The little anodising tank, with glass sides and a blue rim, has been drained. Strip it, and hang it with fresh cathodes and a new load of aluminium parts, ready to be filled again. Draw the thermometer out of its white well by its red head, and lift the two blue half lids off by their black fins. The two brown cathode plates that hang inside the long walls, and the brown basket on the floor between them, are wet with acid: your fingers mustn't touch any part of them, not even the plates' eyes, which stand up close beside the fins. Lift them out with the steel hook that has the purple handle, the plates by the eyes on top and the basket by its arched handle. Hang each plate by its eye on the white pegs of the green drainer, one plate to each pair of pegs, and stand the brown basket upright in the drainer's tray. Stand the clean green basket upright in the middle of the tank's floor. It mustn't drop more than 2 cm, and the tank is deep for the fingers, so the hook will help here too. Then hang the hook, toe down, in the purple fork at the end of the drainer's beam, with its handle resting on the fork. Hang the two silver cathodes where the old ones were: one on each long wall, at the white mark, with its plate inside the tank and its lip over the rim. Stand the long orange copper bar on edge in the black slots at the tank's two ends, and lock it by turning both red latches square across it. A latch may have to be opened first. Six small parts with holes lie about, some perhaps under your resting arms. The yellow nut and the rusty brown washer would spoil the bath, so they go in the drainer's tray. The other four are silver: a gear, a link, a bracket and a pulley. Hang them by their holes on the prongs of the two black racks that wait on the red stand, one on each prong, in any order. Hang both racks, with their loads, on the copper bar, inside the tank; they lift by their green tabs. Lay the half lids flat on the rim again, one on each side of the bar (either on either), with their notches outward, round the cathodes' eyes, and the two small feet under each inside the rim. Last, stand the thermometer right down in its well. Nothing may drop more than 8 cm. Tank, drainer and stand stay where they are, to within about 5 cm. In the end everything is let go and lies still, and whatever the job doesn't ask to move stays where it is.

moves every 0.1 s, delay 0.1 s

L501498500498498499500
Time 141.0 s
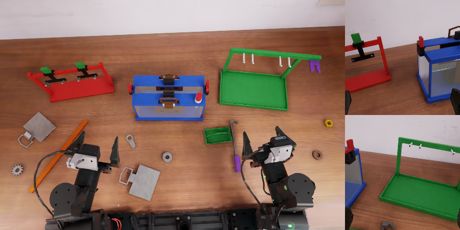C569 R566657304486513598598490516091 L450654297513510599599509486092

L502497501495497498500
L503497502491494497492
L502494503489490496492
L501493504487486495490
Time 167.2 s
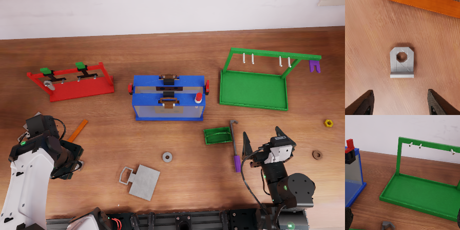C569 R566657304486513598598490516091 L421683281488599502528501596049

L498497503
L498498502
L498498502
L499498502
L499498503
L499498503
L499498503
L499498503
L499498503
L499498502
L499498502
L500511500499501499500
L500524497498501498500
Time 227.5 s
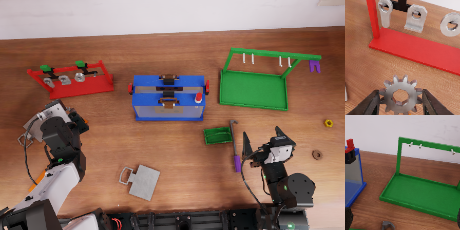C569 R566657304486513598598490516091 L416673325463545582589491545038

L522492518510500508490
L520490519509500509490
L519487521509501509490
L510488514507500507490
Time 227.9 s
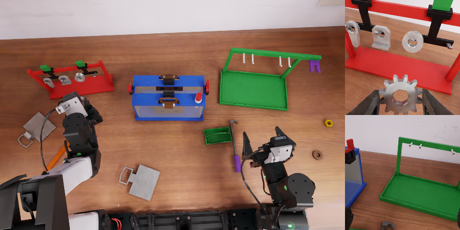C569 R566657304486513598598490516091 L425671333464531588591493540038

L512485520508500508490
L517482526511501509490
L522484530512502510490
L516488522508501509490
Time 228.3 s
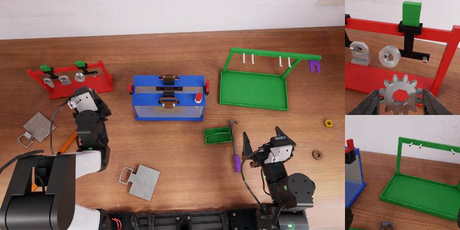C569 R566657304486513598598490516091 L432668341465518592593494536038

L505494520504500507490
L498495520503499505490
L497495521503499504490
L496495517503500503490
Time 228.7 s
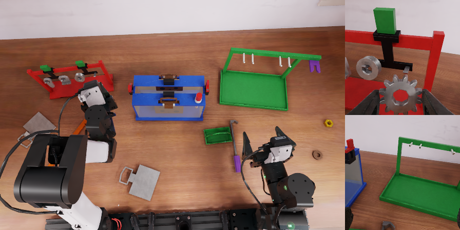C569 R566657304486513598598490516091 L434670348466515593594497535038

L495494514503500503490
L496493513503500503490
L497494512502500502490
L496493511502500502490
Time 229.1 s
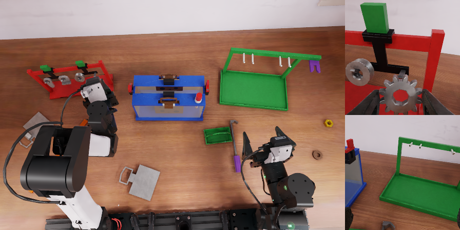C569 R566657304486513598598490516091 L434671351466514593594498535038

L495494505502499501490
L495496500501498501490
L495495499
L495495500
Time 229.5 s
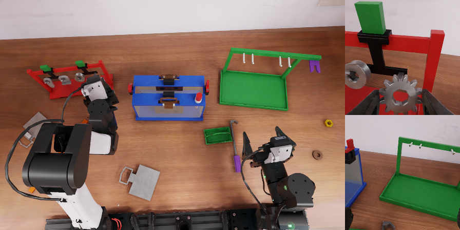C569 R566657304486513598598490516091 L434671352466514593594498535038

L496495500
L496494500
L495494500
L496494500
L496494500
L495494500
L496494500
L496494500
L496495500
L496494500
L496494500
L492490503502497502490
L489486505503496503490
L491488504503497502490
L494493502502498501490
L496497500
L496497500
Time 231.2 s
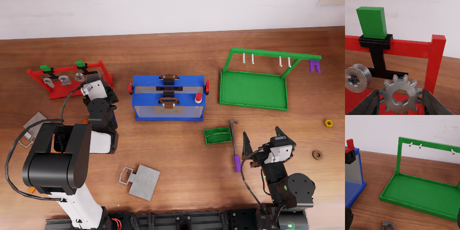C569 R566657304486513598598490516091 L434671353465513593593498536038

L495496500
L495494500
L496494500
L496494500
L496494500
L496494500
L496494500
L496494500
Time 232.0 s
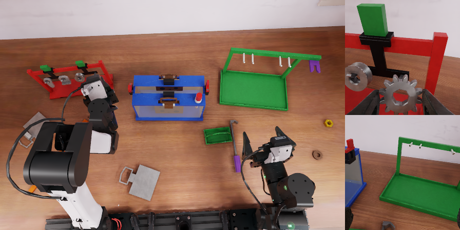C569 R566657304486513598598490516091 L434671353464512593593498536038

L497495500
L497495501
L497495501
L497495501
L497495501
L497495501
L497495501
L498495501
L499495501
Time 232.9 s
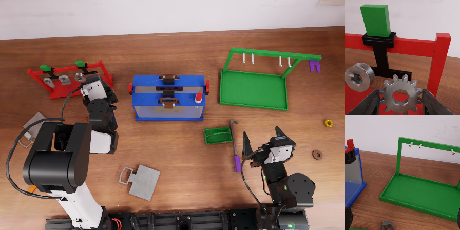C569 R566657304486513598598490516091 L433671352463512592593498537038

L500495501
L500496501
L500496500
L500496500
L500497500
L500497500
L500497500
L500497500
L500497500
L500497500
L500497500
L500497500
L499500498499502501490
L499503495499503501490
L500504495498504501490
L503507495497506501490
